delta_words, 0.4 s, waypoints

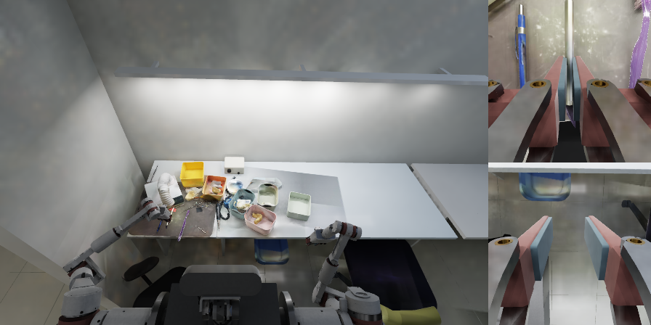R 372 1086 506, -2 97 24, 100 1 2, 28. L -393 1159 665, 3 96 28, 100 -1 -10, 4. Camera 1217, 2 72 70, 100 -3 0

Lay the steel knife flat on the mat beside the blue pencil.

R right 0 tipaway 0 open 1 L left 17 up 2 near 7 cw 2 tipleft 1 close 4
